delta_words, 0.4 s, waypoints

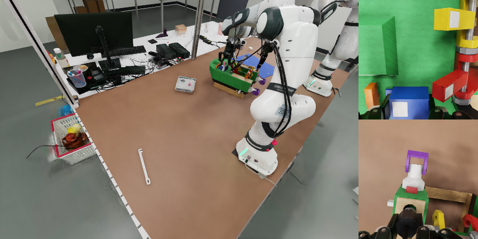R 653 556 1105, 0 100 0, -44 0 -90, 28. L 385 583 1100, -8 99 -11, 82 0 -58, 48. Camera 752, 5 74 67, 100 -7 0

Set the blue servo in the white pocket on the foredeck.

R down 4 close 27 L right 0 open 14
